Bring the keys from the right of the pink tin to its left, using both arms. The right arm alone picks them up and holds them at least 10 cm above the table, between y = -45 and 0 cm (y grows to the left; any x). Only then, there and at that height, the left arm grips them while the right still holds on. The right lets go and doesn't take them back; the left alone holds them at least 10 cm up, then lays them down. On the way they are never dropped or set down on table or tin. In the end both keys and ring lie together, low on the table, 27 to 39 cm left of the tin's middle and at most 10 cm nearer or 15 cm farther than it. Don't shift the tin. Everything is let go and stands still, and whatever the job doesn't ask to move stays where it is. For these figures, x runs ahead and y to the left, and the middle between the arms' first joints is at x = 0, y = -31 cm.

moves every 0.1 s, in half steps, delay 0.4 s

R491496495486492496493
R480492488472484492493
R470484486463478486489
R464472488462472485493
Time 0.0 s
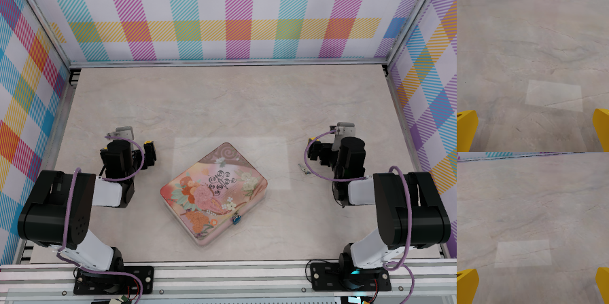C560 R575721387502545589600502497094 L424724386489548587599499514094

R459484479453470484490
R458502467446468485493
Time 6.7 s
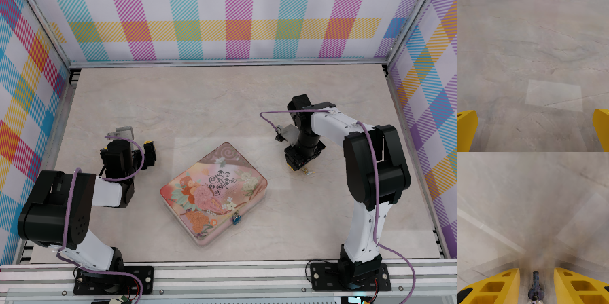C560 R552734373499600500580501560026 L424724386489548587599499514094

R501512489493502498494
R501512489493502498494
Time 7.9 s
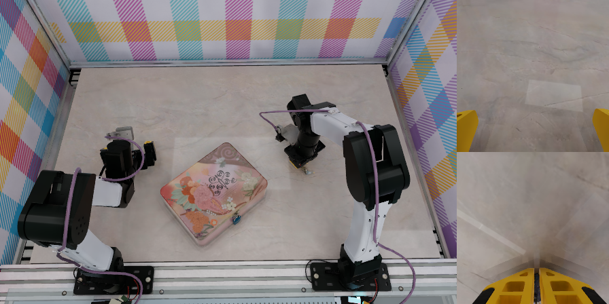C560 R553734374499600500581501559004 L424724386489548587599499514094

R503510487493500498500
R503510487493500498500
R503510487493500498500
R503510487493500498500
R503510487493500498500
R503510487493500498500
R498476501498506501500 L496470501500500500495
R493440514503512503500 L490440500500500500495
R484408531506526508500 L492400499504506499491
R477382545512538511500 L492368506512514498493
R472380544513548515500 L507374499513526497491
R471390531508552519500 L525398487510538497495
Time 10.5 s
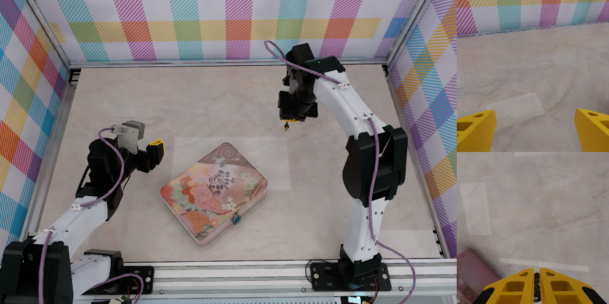C560 R540700392483597518598518497004 L445699377539533586592491462063

R467444504497532521500 L568472491525534495500
R460442499495534525500 L574470489526538494495
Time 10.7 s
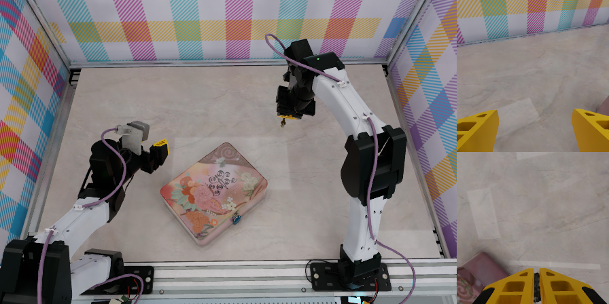C560 R537697394480596520597522488004 L450697376547529584588491454060

R453438500493538526500 L580464491529540491495
R462448498493530524500 L569470493526534494500
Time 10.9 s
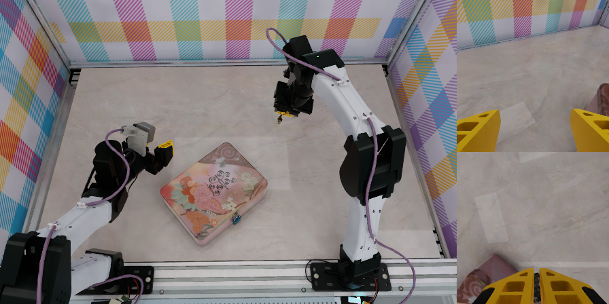C560 R535695395478595520595526480004 L455697376554525581584491447055

R458448493493530524500 L576464495525528492493
R456450490489530525500 L580450499528522493494
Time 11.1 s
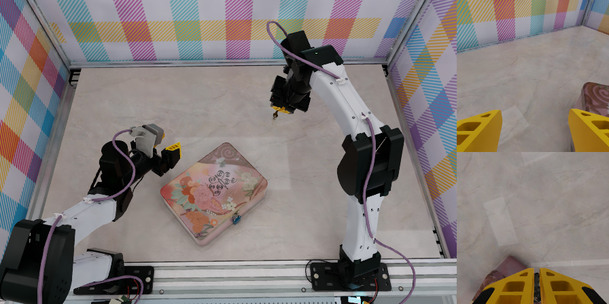C560 R532692396475594522591530473004 L460698375561523576579492439053

R455450493491530523500 L582452502525520492500
R447450486489528525500 L582448518521510493493
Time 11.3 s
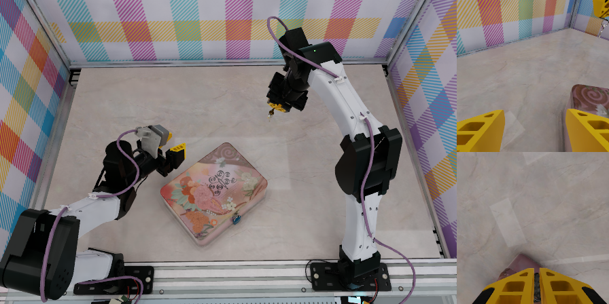C560 R529689396473594522587534464004 L466699374568520571573492432050

R449456479486528524500 L575442529521502493493
R451456478487526521500 L571444532518496493500
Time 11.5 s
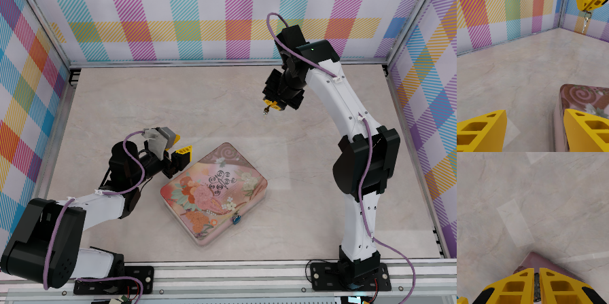C560 R526687396470593522583537458004 L471699373573518566568493427045

R459460482488522520500 L554452531515492493500
R462464479488518517500 L538458534512490495494
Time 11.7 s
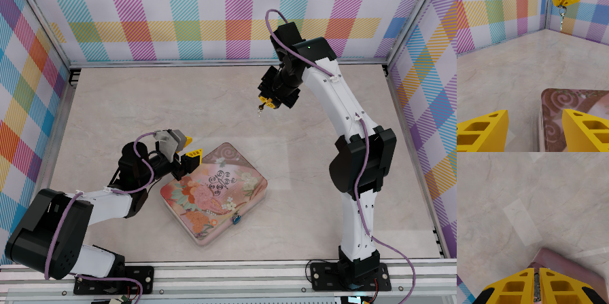C560 R523685397467592523578540451004 L478699371577517561563494422042

R468468477489514515500 L531458534511490494494
R471470477492512512500 L526458535511492494500
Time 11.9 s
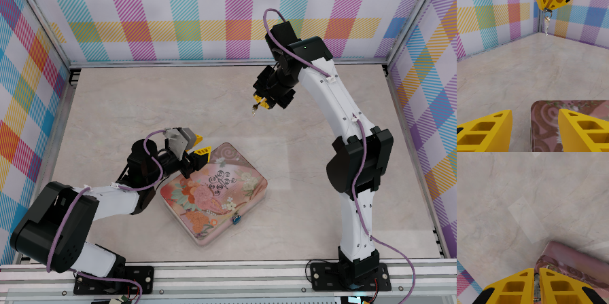C560 R519684395465591521573541445004 L485697372580515559560496420037

R475470479493508511500 L524466529506494495500
R478470482493508511500 L520472525505494496500
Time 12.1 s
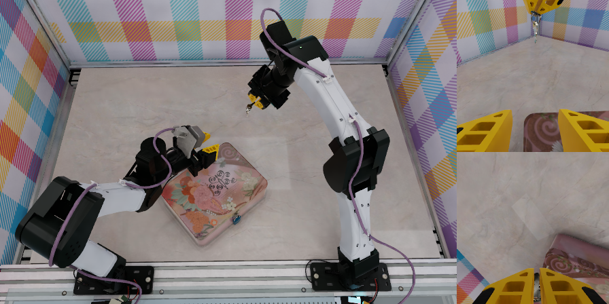C560 R515683394463591520569541440004 L489696373580514559560497420036

R480470485495506509500 L521474522505494496500
R482470484495506509500 L521478522502496496500
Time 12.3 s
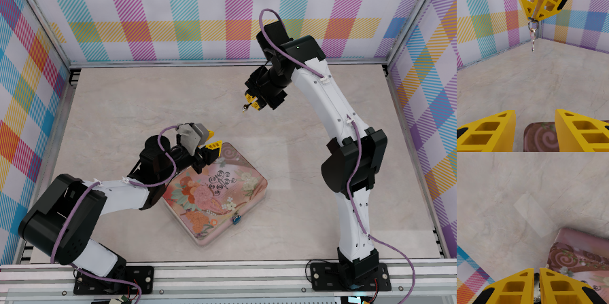C560 R513682393462591519566541437004 L492695375579513560561498421032

R480472482495506509500 L521480522
R484472484498504510500 L517482520
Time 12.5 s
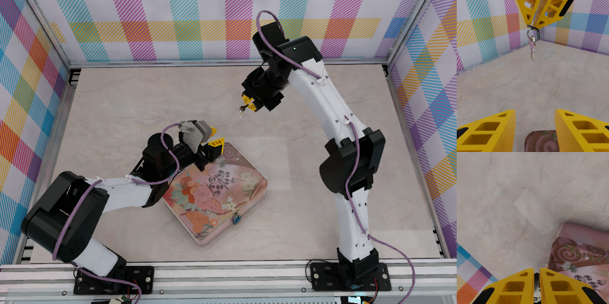C560 R511682392461590518564540434004 L493693376579512561561499421032

R490472488499502508500 L512482518
R494474489501502507500 L509484514
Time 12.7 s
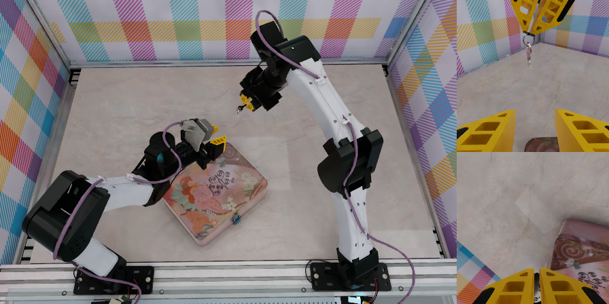C560 R510682392460590517562540433004 L494692377579511561561500421032

R497474490501500507500 L507486515
R498474491502500506500 L506486513
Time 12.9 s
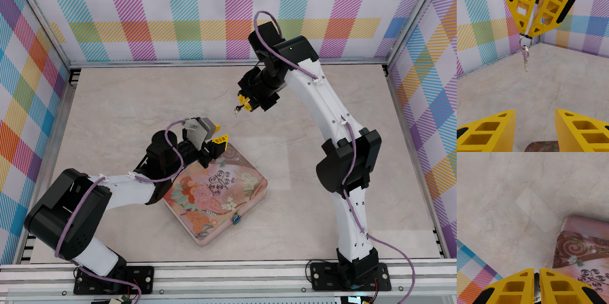C560 R509682391460590516561540431004 L495692377579511561561500421032

R498474491 L507484512
R498474491 L507484512
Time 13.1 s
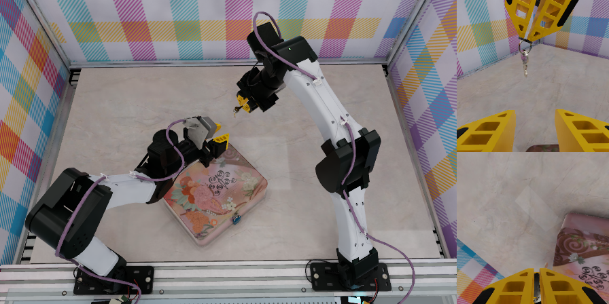C560 R508681391460590516560539431004 L496692378579511561561500421032

R498474491 L507484512
R498474491 L507484512
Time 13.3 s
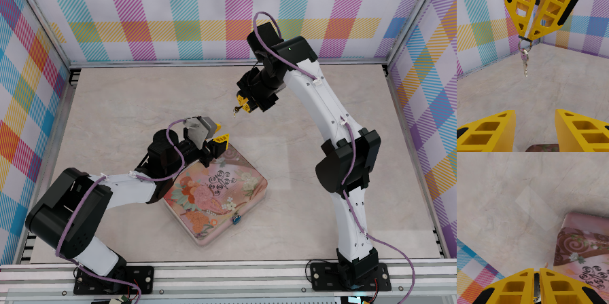C560 R508681391460590516560539430004 L496692378579511561561499421032

R498476491 L507484512
R499476493 L506486511
R499476493 L504494507
R501476494 L501500504
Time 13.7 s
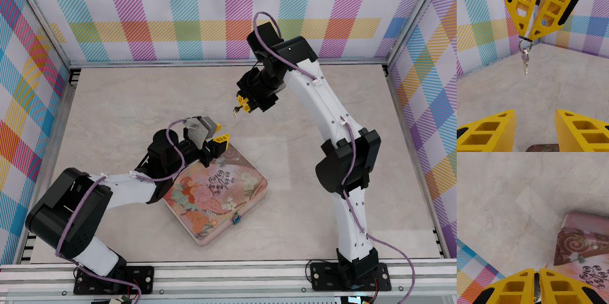C560 R508681391459590516560539430004 L496692378578511561561499421032

R501476494
R501476494
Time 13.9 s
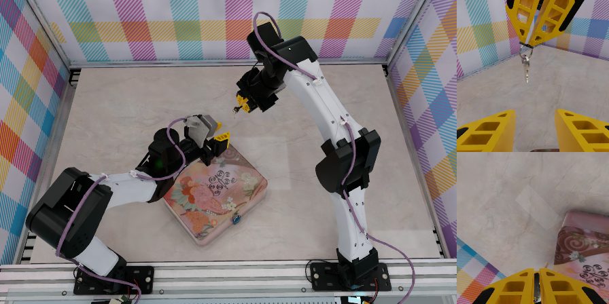C560 R508681391459590515560539430004 L496690379578510562562499421032

R501476494
R501476494
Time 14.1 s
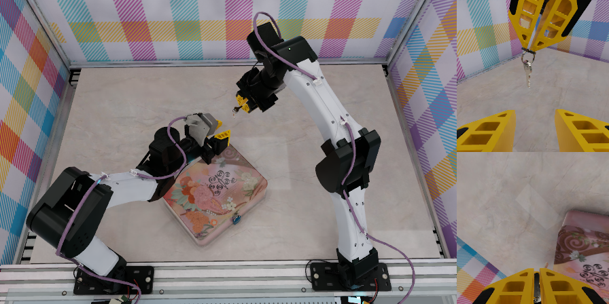C560 R508681390459590515560539430004 L497690379578510562562499422032

R502476496
R502476496
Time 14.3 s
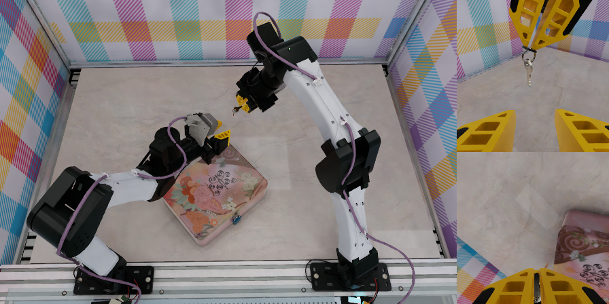C560 R507681390459590515560539430004 L497690379578510562563499422032

R502476496
R502476496
R502476496
R502476496
R502476496
R502478496
R502478496
R502482496503500503500 L513494513
R502486496 L522490523
R500490497501500502500 L526488528
R500492497 L518492522
R502492499 L514498517
R502492499 L511500514
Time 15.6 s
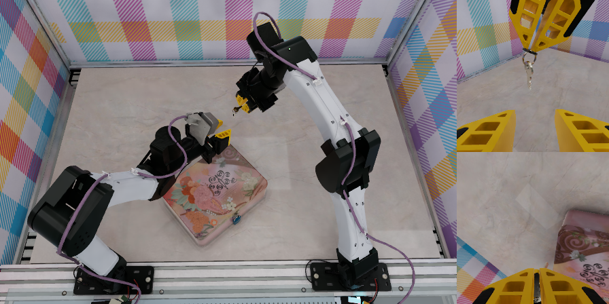C560 R507681390458590515560539430004 L498690380578510562562499422032

R502492499 L513500513
R500492497 L510500512
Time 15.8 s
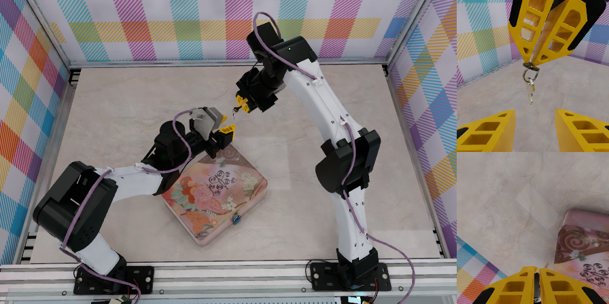C560 R507681390458590515559539430004 L500688383578509562562499422032

R500492497 L510500512
R502492499 L510500512
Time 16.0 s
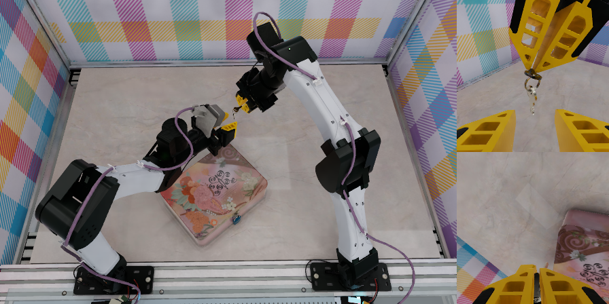C560 R507681390458590515559539430004 L501687384578509562562499422032

R502492499 L508502509
R502492499 L505502506
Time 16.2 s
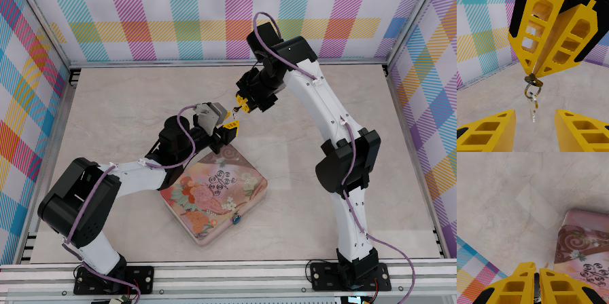C560 R507681390458590515559539430004 L503687385578509562562499422032

R502492499 L500504503
R502492499 L500504503
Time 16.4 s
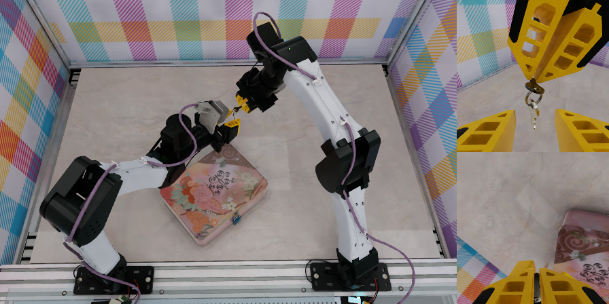C560 R507681390458590515559539430004 L503687386578509562562499422032

R502492499
R502492499
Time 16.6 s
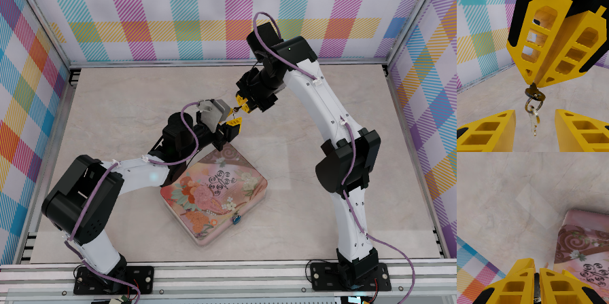C560 R507681390458590515559539430004 L504686387578509562562499422032

R502492499
R502492499
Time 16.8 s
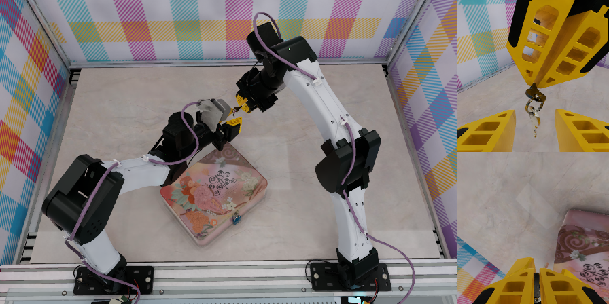C560 R507681390458590515559539430004 L504687387578510562562499422032

R502492499
R502492499
R502492499
R502492499
R502492499
R502494499
R502494499
R502494499
R502494499
R502494499
R502494499
R502494499
R502494499
R502494499
R502494499
R502496499
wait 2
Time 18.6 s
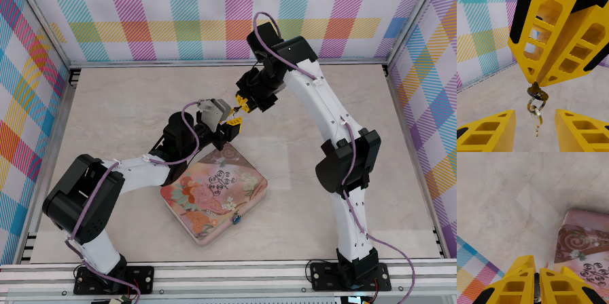C560 R507681390458590515559539430004 L504687387578510562563499422032

L499500498500500500495
L499500498500500500495
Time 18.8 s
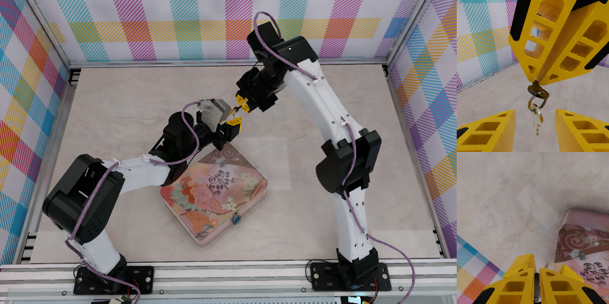C560 R507681390458589515559540430004 L504687387578510562563499422032

L500500500500500500494
L500500500500500500494
L499500498500500500494
L499500498500500500494
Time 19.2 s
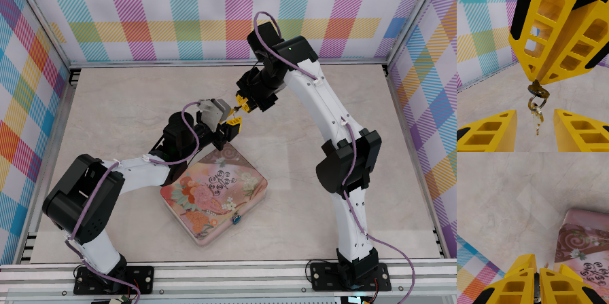C560 R507681390458589515559540430004 L504687387578510562563499422028

L500500500500500500494
L500500500500500500494
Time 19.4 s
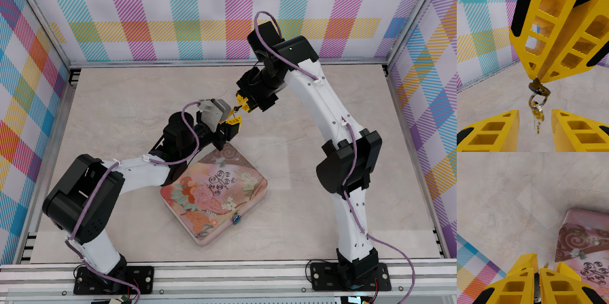C560 R507680390458589516559540430004 L504687387578510562563499422024

L500500500500500500494
L499500498500500500495
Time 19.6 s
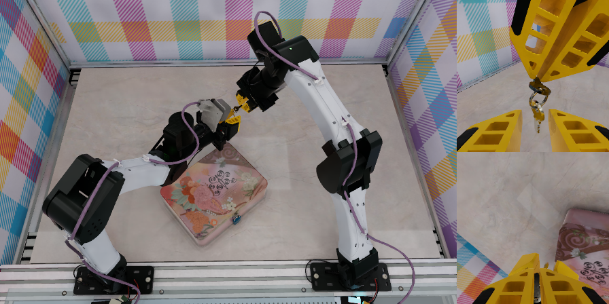C560 R507680390458589516559540430004 L504687387578510562563499422020

L499500498500500500495
L499500498500500500495
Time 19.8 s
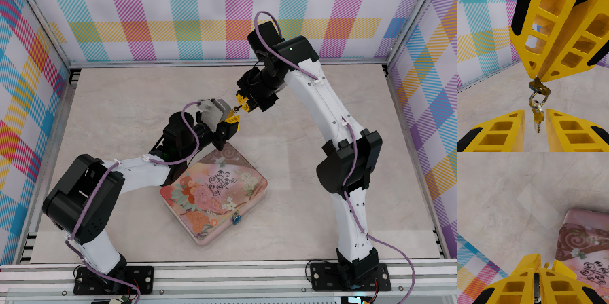C560 R507680390458589516559540430004 L504687387578510562563499422015

L500500500500500500495
hold
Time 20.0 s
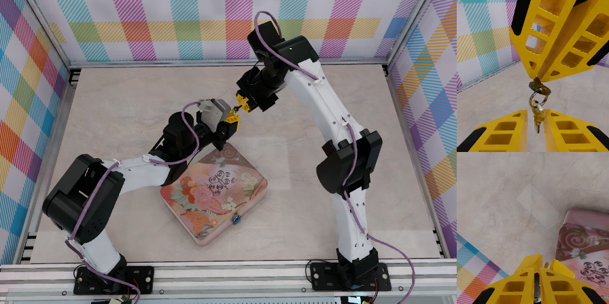C560 R507680390458589516559540430004 L504687387578510562563499422011

hold
hold
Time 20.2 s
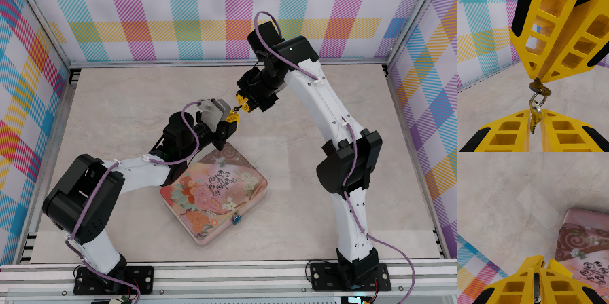C560 R507680390458589515559540430004 L504687387578510562563499422006

hold
hold
